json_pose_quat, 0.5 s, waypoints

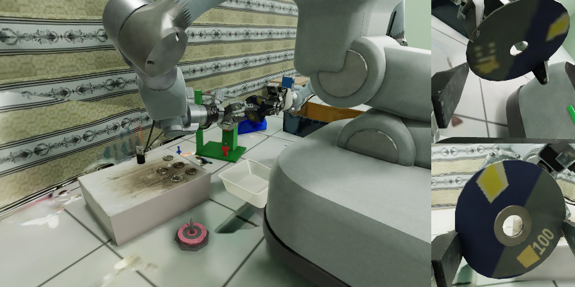R 248 -18 261, 0 100 -3, 100 0 0, 77. L 246 -7 260, -29 -95 -11, -72 14 68, 79. Camera -261 684 518, 64 -65 -40, -71 -70 0
{"right": {"position": [0.248, -0.018, 0.261], "rotation": [0.494, -0.506, -0.508, -0.492], "gripper": 0.077}, "left": {"position": [0.246, -0.007, 0.260], "rotation": [0.644, 0.631, -0.396, 0.173], "gripper": 0.079}}

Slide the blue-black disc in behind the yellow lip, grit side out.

{"right": {"position": [0.248, -0.019, 0.261], "rotation": [0.495, -0.506, -0.507, -0.492], "gripper": 0.095}, "left": {"position": [0.245, -0.008, 0.260], "gripper": 0.064}}
